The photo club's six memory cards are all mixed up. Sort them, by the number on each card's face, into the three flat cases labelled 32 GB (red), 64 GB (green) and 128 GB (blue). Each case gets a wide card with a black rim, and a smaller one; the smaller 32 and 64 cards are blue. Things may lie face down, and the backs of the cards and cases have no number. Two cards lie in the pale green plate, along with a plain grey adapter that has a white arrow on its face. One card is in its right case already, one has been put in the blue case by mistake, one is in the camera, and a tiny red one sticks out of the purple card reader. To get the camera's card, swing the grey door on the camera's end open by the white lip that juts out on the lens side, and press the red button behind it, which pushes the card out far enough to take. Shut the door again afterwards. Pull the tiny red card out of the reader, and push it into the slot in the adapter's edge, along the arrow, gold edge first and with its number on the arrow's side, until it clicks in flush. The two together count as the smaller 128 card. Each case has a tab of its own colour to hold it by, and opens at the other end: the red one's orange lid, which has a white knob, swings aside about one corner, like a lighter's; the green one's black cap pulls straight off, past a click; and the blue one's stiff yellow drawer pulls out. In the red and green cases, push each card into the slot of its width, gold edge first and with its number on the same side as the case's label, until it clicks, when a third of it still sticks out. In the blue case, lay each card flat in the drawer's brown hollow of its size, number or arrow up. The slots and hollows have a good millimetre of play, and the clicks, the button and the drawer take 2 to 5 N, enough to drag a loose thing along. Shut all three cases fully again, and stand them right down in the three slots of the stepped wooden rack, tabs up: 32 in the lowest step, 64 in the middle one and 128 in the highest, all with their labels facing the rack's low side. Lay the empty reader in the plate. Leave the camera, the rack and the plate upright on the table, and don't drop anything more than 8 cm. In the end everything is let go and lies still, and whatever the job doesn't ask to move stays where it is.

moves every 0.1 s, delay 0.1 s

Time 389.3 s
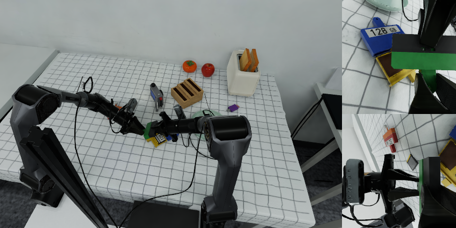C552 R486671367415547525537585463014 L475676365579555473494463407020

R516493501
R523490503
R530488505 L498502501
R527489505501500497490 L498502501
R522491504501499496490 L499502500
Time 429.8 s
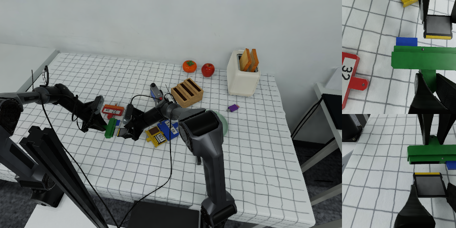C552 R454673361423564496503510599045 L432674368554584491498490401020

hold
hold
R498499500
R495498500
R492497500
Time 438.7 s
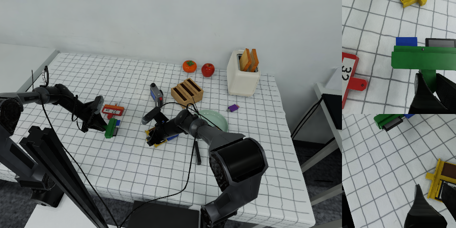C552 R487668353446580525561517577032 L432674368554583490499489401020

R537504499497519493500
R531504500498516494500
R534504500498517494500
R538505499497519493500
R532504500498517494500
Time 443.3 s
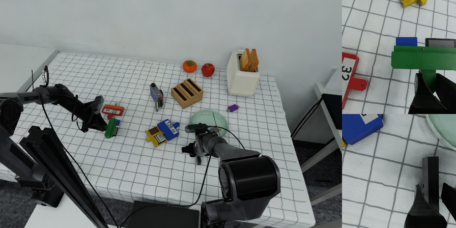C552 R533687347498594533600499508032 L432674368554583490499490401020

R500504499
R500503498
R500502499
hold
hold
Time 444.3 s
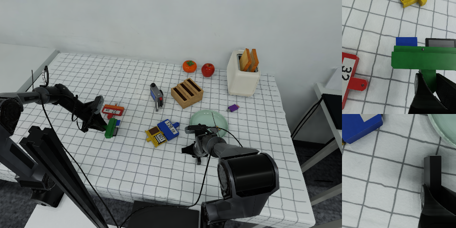C552 R533688347498594533600499508014 L432674368554583490499490401020

R500500499500500500487
R500500499500500500487
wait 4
R500492499 L515497496497501496490
R500485498 L529495492493501492490
R500479498 L541492489490501488490
R499478501 L547492485488500486490
R497479504501500502490 L549493484487499486490
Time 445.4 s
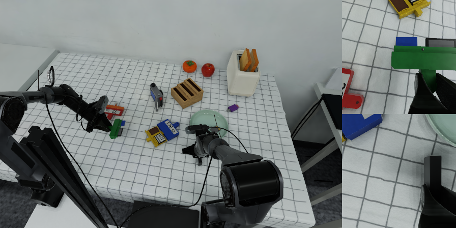C552 R534684345499595532600499508014 L444673366562576483496482402020

R497481505 L549495484486499486490
R497486505 L534496488490499490490
R496489506500501503490 L534497488490499491490
R494491507500502505490 L537498487489499490490
R493491507499503506490 L544499484486499488490
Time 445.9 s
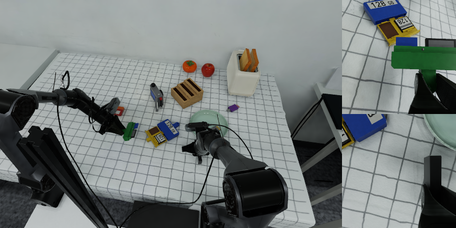C552 R532681345496595531600501508014 L457674362571567476494471404020

R495492507500503505490 L534498487489499491490
R493491508498503507490 L534499487490499491490
R490491509497504510490 L537501486489498491490
R489490509497505512490 L538503486489498490490
R485489510495506516490 L529501489491499492490
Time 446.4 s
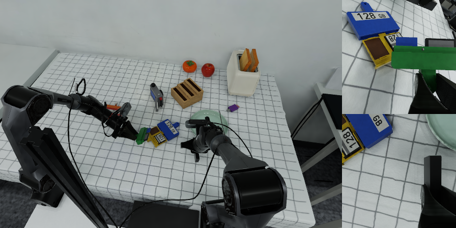C552 R529679346487595528599513502014 L472677356578554468494457410020

R481488512494507519490 L520499492494499494490
R477486514493508522490 L511496495497500496490
R475485514493509523490 L507495496498500496490
R475484514492509524490 L504495497499501497490
R475484514492509524490 L503495496499501497490
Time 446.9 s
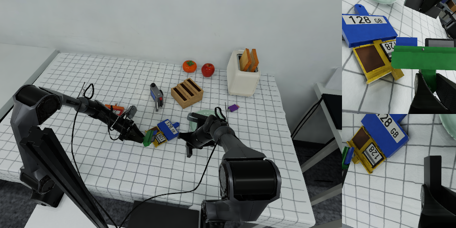C552 R521675350464591521591539487014 L475678356580551468494455411020

R475483514493508524490 L503495496
R475483514493508524490 L503495496
R476482514493508524490 L503496496
R476482515493509524490 L502497497
R476481515494509525490 L500499498
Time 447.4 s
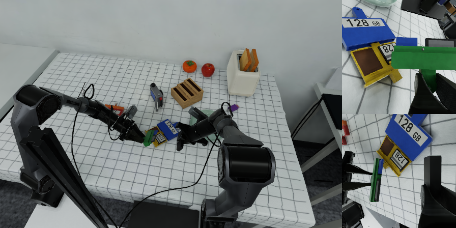C552 R512671353443580517575560471014 L476677355581549467492454412020

R476481516494509525490
R476480517494508525490
R476479517494508525490
R477484514496507521490
R479488511498506516490
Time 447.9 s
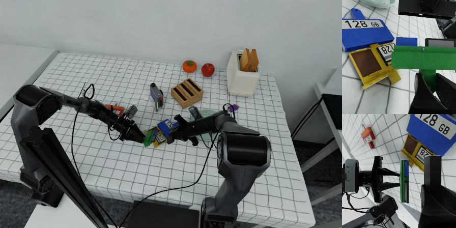C552 R503667357423562518550574455014 L476677355581549467492454412020

R481493508499504511490
R484497504500501508490
R487500502501500505490
R489501502501500503490
R490501502
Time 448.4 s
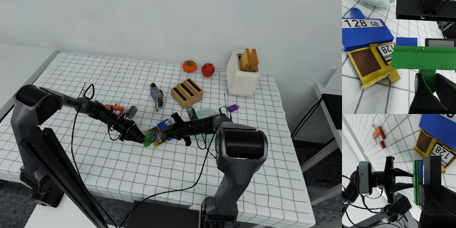C552 R498667358419556519542577452014 L476677355581549467492454412020

R491501503
R492500503
R494499503
R496499503
R497498504
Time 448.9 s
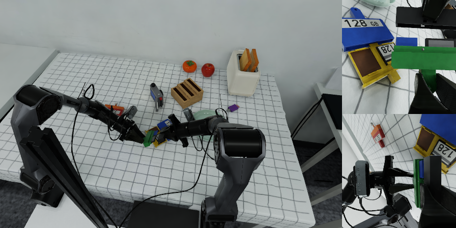C552 R496668358419556519542577452014 L476677355581549467492454412020

R498498504
R498497504
R498497504
R498497503
R498497502
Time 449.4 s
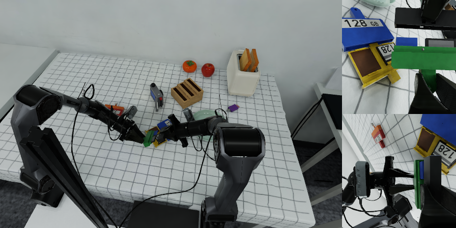C552 R496668358419555520541578452014 L476677355581549467492454412020

R499497501
R499498501
R499498501
R499498501
R500498501
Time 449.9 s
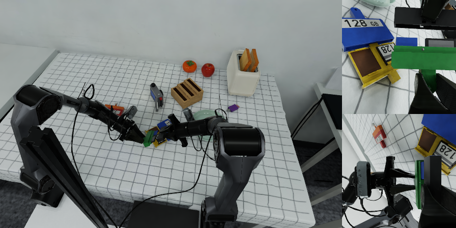C552 R495668358419555520541578452014 L476677355581549467492454412020

hold
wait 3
R497502500
R494504500
R492505500
R493507500
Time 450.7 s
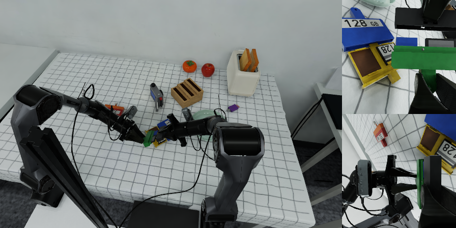C552 R493668358418554519540579453014 L476677355581549467492454412020

R494507500
R494508499
R494508498
R494509498
R495509497
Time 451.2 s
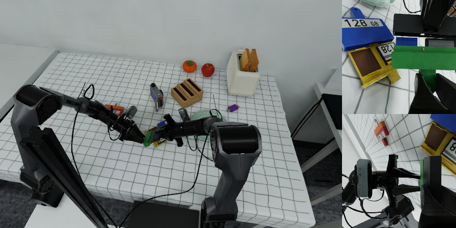C552 R490668359418553520540579454014 L476677355581549467492454412020

R494510496
R496509495 L502498500
R496508495 L503497500
R497507495 L504496499
R497507495 L504496499
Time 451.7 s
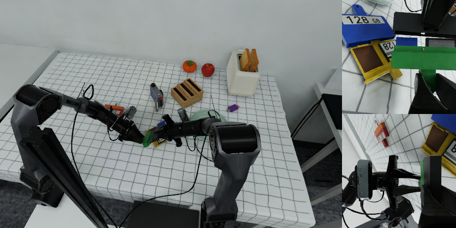C552 R490669359418554521540579455014 L475678355580550467492454411020

R497506495 L504496499
R497506495 L504496499
R497506495 L504496499
R497506495 L504496499
R497506495 L504496499
R497506495 L504496499
R495509494 L504496499
R494511493 L504496499
R492513493 L504495499
R492512492 L505494499
R492511492 L506493499
R492511491 L507491498498500497490
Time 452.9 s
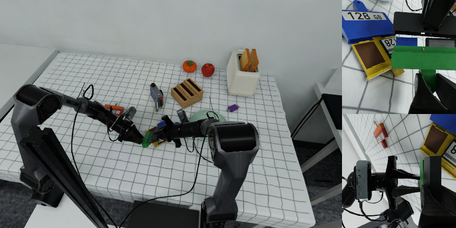C552 R489671359419554522540580455014 L474680355579552467493455411020

R493510491 L507490498498500497490
R493508491497499500490 L508490498498500497490
R494507492497499500490 L509489498498500497490
R494507492497499500490 L509489498498499496490
R494507492497499499490 L509488498498499496490
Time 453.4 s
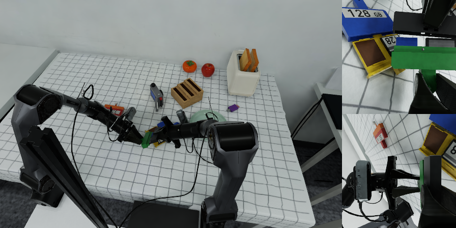C552 R489672359419554522540580455014 L473680355578553467493455411020

R494507492497499499490 L509488498498500496490
R494507492497499500490 L509488498498500496490
R494506492497499500490 L509488499498500496490
R494506492497499500490 L510488499498500496490
R493509491497499500490 L509488498498500496490
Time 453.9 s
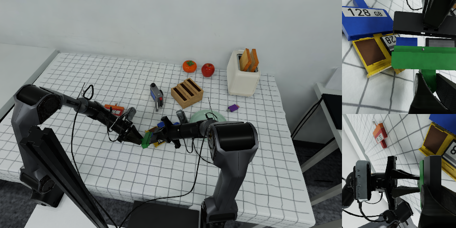C552 R489672359419554522540580455014 L473680355578553467493455411020

R491511490497499500490 L509488498498500496490
R489513490496499500490 L510487498498500496490
R488513489496499499490 L510487498497499496490
R490512489496499499490 L511486498497499495490
R491510489497499499490 L511485498497499495490
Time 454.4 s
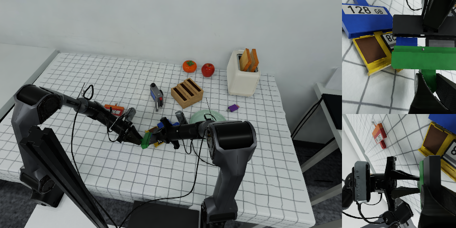C552 R488674359419554523540580455014 L473681355577554467493456411020

R492508489496498500490 L512484498497500495490
R492508489496498500490 L512483498497500494490
R492507488496497500490 L512483498497500494490
R492507488496497500490 L512483498498500494490
R492507488496498500490 L512483498498500494490
R492507488496498500490 L512483498497500494490
R491509487496497500490 L512483498498500494490
R489511486496497500490 L512483498498500494490
R488513485496497500490 L512483498498500494490
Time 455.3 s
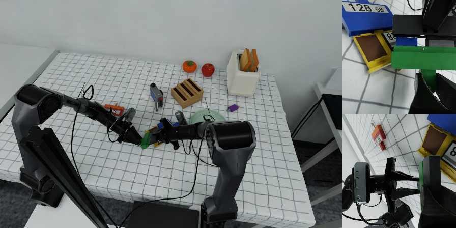C552 R487674359419554524540580455014 L472682355577555468494455411020

R489512485496497500490 L513482498497500494490
R490511485496497500490 L514481498497500494490
R490510485496497500490 L514481498497500494490
R490510485496497500490 L514481498497499494490
R490510485496496499490 L515481498497499494490
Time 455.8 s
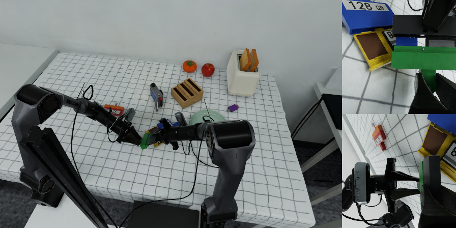C552 R487674359419553525539580455014 L472682355577555468494456411020

R490510485496496499490 L515481498497500494490
R490510485496496499490 L515481498497500494490
R490510485496496499490 L515481498497499494490
R489512483496496499490 L515481498497499494490
R488514481496496499490 L514481498497500494490
R487515481496496499490 L514481498497500494490
R487515481496496499490 L515481498497499494490
R488514481495495499490 L516481498497499493490
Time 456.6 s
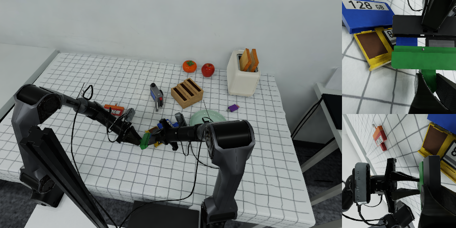C552 R487675359419552527538581455014 L471682355577555467494456410020

R489514481495495499490 L516480497497499493490
R489513481495495499490 L516480497497499493490
R489513481495495498490 L516481497497499493490
R489513481495494498490 L516480497497499493490
R489513481495494499490 L517480498497499493490
R489513481495495499490 L517480498496499493490
R489513481495495499490 L517480498496499493490
R488515479495494498490 L517480497497499493490
R486516477495493498490 L517480498497499493490
R486517477495493498490 L517480498497499493490
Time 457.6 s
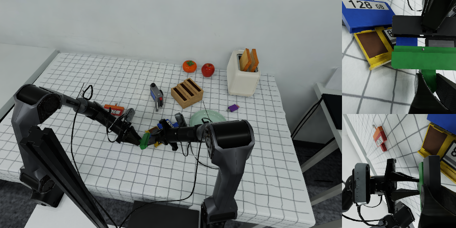C552 R486675359420553527538581455014 L471682355577555467493456410020

R487516477495493498490 L517480498496499493490
R487516477494493498490 L517480498496499493490
R487516477494493498490 L517480497496499493490
R487515477494493499490 L518480497496499493490
R487515477494493498490 L518480497496499493490
R487515477494493498490 L517480498496499493490
R487516477494493498490 L517480498496499493490
R487515478494493499490 L518480497496499493490
R486516478494493498490 L518480497496499493490
R485516477494493498490 L517480498496499493490
R484516477494492498490 L517480497496499493490
R484517476495492498490 L518480497496499493490
R483517476495492498490 L518480497496499493490
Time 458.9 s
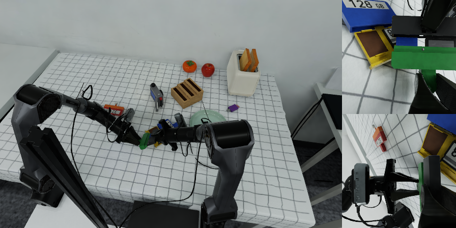C552 R486675359420553527538581455014 L471682355577555467493456410020

R483517476495491498490 L518480497496499493490
R482517475494491498490 L519479497496499493490
R482517475494491498490 L519479497496499493490
R481517476494491498490 L519479497496499493490
R481517475494490498490 L519479497496499493490
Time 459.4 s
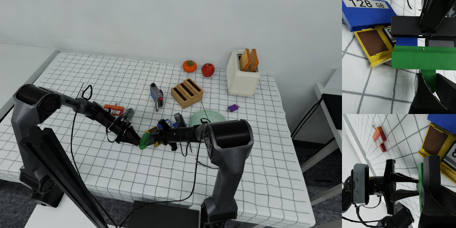C552 R486676360420553528539581456014 L470683355576556467493457410020

R481517475494490498490 L520479497496499493490
R481516474494491498490 L520479497496498493490
R482515474494491498490 L520479497496498493490
R482515474494491499490 L521479497496499493490
R482515474494491499490 L521479497496499493490
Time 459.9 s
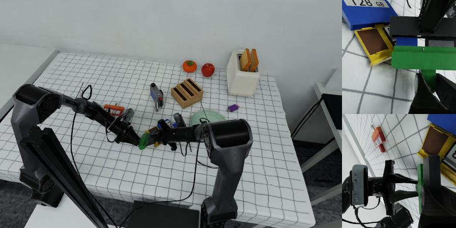C552 R485676360420554527539581456014 L470683355576556467493457410020

R482515474494491499490 L521478497496498493490
R482515474494491499490 L521478497496498493490
R482515474494491499490 L521479497496499493490
R482515474494491499490 L521478497496499493490
R482515474494491499490 L521478497496499493490
R483515473494491499490 L521478497496499493490
R484515472494491499490 L521478497496499493490
R484514471494491499490 L521478497496499493490
R485514470494491499490 L521478497496499493490
R485514470494491499490 L521478497496499493490
R486514469494491499490 L521478497496499493490
R486514468494491499490 L521478497496499493490
R487514468494491499490 L521478497496499493490
R486514469495491499490 L521478497496499493490
R486513469495491499490 L521478497496499493490
R486513469495490499490 L521478498496498493490
R486513470495490499490 L521478497496499493490
R486513470495490499490 L521478497496499493490
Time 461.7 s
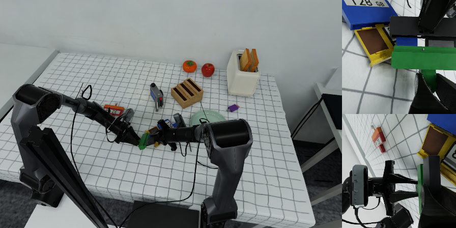C552 R485677360421554528539581456014 L470683355576556467493457410020

R486513469494490499490 L521478498496499493490
R486513469494490499490 L521478497496499493490
R486513469494490499490 L521478497496499493490
R486514468494490499490 L521478498496498493490
R486514468494490499490 L521478498496499493490
R486514468494490499490 L521478498496499493490
R484514468494490499490 L521478498496499493490
R484514468494490499490 L521478497496499493490
R484515468494490498490 L521478498496499493490
R484515468494490498490 L521478498496499493490
R484515468494490499490 L521478498496499493490
R484515468494490499490 L521478498496498493490
R484515468494490499490 L522478498496498493490
R484515468494490499490 L521478497496499493490
R484515468494489499490 L521478497496499493490
R484515468494489499490 L521478498496499493490
R484515468494490499490 L521478498496498493490
R483515468494489498490 L521478498496498493490
R483515467494489498490 L521478498496499493490
R482515467494489498490 L521478498496499493490
R482516467494489498490 L521478498496499492490
R482515468494489499490 L522478498496499492490
R482515468494489499490 L522478498496498492490
R483515467494489499490 L522478498496498492490
R483515468494489499490 L521478498496499493490
R482515467494489499490 L521478498496499493490
R482515467494489499490 L522478498496498492490
R482515468494489499490 L522478498496498492490
R482515467494489499490 L522478497496499493490
R485514468494489499490 L522478498496499492490
R487513468494489499490 L522478498496498492490
R488513468494489499490 L522478498496499492490
R490512468494489499490 L521478498496499492490
R490512468494489499490 L521478498496499492490
R489512469494490499490 L521478498496499492490
R488512469494490499490 L521478499497499492490
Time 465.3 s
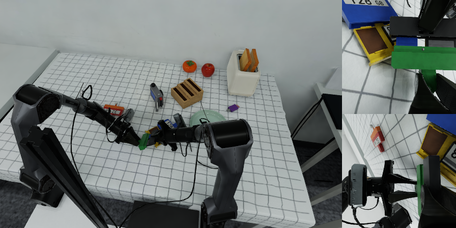C552 R486677359421555527540580456014 L470683355576556467494456411020

R488512470493490499490 L520479499497499492490
R488512470494490499490 L520478499497499492490
R488512470494490499490 L520478499497499492490
R488511470494490499490 L520479500497499492490
R488511470494490499490 L520479500497499492490
R488511470494490499490 L520478500498499492490
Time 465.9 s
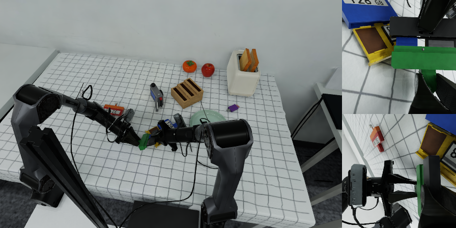C552 R486677359421555527540580456014 L470683355576556467494455411020

R488511470494490499490 L520478500498499492490
R487511471495490499490 L520479500498499492490
R487511469495490499490 L520479500498499492490
R486511467495490499490 L520479500498499492490
R486511466495490499490 L520479500498499492490
R486511466495490500490 L520479500498499492490
R486510467495490500490 L520479501498498492490
R485510468495490500490 L519479501498498492490
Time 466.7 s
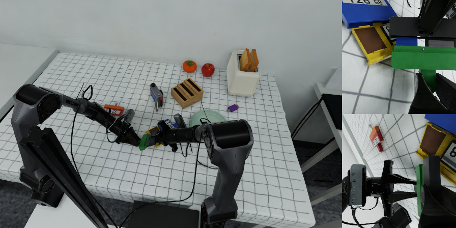C552 R486677359421555527541580456014 L470683354576556466493455411020

R485510468495490500490 L519479501498498492490
R485510468495490500490 L519478501498498492490
R485510468495490500490 L519479501498498492490
R485509468495490500490 L519478502498498492490
R485509469495490500490 L519478502498498492490
R485509469495490500490 L519478502498498492490
R485509467495490500490 L519478502498498492490
R485509465495490500490 L519478502498498492490
R485509464495490500490 L519478502498498492490
R484508464495490500490 L519478502498498492490
R484508465495489500490 L519478503498498492490
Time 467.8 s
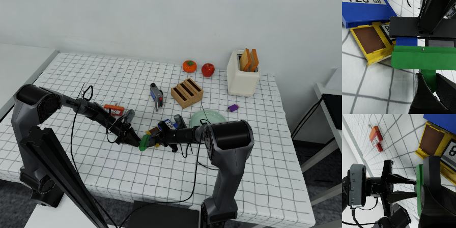C552 R486677358422556528541580456014 L471683354575556466493455411020

R484508466495489501490 L519478504498497492490
R484508466495489501490 L518478504497497492490
R484508466495489501490 L518478504497497492490
R484508466495489501490 L518478504497497492490
R484508466495489501490 L518478504497497492490
R484508466495489501490 L519478504497497492490
R484508466494489501490 L518478504497497492490
R483508465494489501490 L518478504497497492490
R483507463494489501490 L518478504497497492490
R483507462494489501490 L518478504498497492490
R483507462494489501490 L518478504498497492490
R483507463494489501490 L518478505498497492490
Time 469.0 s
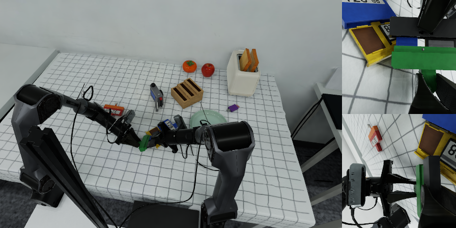C552 R486677357422556528542579456014 L471683353575556465492455411020

R483507464494489502490 L518478506498497492490
R483507464494489502490 L518478506498497492490
R483507464494489502490 L518478507498497492490
R483507464494489502490 L518478506498497492490
R483507465495489502490 L518478507498496493490
R486506469495490502490 L516480507498496493490
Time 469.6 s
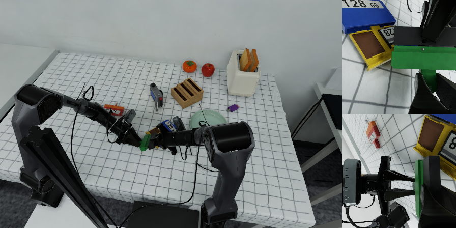C552 R485678354421557525542579455014 L472682353576554464491454412020

R488506473496491501490 L513481508499497494490
R488506473496491501490 L513481508499497494490
R491502475496491501490 L513481508499497494490
R495499476496491501490 L513481508499497494490
R495500476496491501490 L513481508499497494490
R494501477497491501490 L513482509500497494490
R492501479498491501490 L512483511501497494490
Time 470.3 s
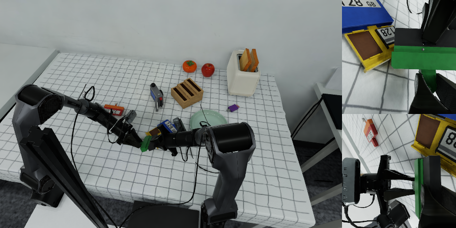C552 R486677353421557524542578453014 L473681352576553463492452413020

R492502479499491501490 L511483511502497494490
R492502479499491501490 L511483511502497494490
R492502479499491501490 L511483511502497494490
R492502479499491501490 L511483511502497494490
R492502479499491500490 L511483511502497494490
R495499480499491500490 L511483511502497494490
R498496482499491501490 L511484511502497494490
R497497482499491501490 L510484511502497494490
R496498482499491501490 L509484512502497495490
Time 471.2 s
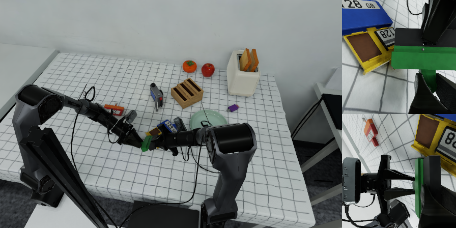C552 R487676354421556524541578453014 L474680352578552464492451413020

R494501481499491500490 L507487510502498496490
R493502480498491500490 L506488509502498496490
R493502479498492500490 L506489508502498496490
R493502479498492500490 L505489508502498496490
R493502479499492500490 L505489508502498496490
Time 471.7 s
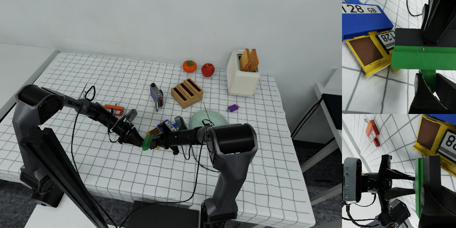C552 R487676354421556524541578453014 L474680352578551464492451413020

R493503479499492500490 L505489508502498496490
R492503479498491500490 L505489508502498497490
R493503479498491500490 L505489508502498497490
R493502480499492500490 L505489508502498497490
R493503480499492500490 L505489508502498497490
R493503480498492500490 L505489508502498497490
R493503480498491500490 L505490508502498497490
R493503480498492500490 L505490508502498497490
R493503480498492500490 L505490508502498497490
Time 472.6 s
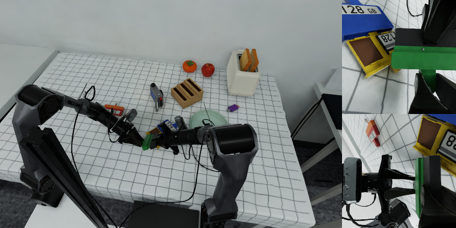C552 R487675354421556523542578453014 L474680352578551464492451413020

R493503480499492500490 L505490508502498497490
R493503480499492501490 L505490508502498497490
R493503480498492500490 L505490508502498497490
R494502480498492500490 L505490507502498497490
R496501481498492500490 L505491507502498497490
R497501482498492500490 L504491507502498497490
R498501482498492500490 L504492507502499497490
R497502481498492500490 L503492507502499497490
